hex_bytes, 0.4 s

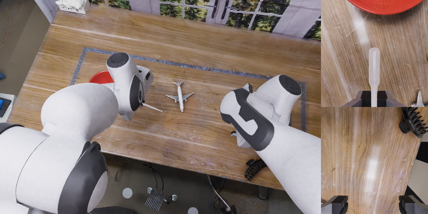R 261 848 255, -27 96 -9, -4 -10 -99, 59. L -77 917 365, 18 98 -10, 44 1 90, 6. Camera 1022, 0 94 35, 100 0 0

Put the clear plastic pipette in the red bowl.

A068E685F7BD72D6C63BBA1484F70F80B6CF7F3F2B
